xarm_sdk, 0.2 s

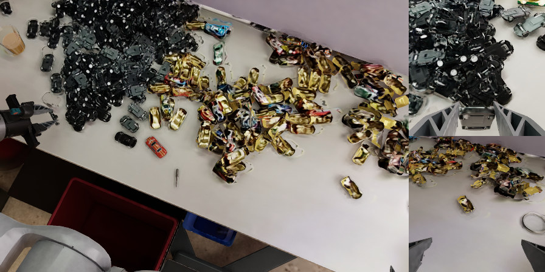R 252 -397 192, 75 32 -58, 39 -92 -1, 78. L 292 530 86, 60 -32 -73, -61 -77 -17, 30. Camera 94 12 1099, 28 12 -95, 38 -93 0
right.set_servo_cartesian([252.1, -396.7, 191.8, -178.6, -54.6, 21.7])
right.set_gripper_position(850)
left.set_servo_cartesian([292.1, 529.6, 85.6, -166.6, -41.3, -47.4])
left.set_gripper_position(323)

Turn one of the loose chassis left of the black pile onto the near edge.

left.set_servo_cartesian([280.7, 525.5, 78.9, -169.1, -49.8, -41.7])
left.set_gripper_position(213)
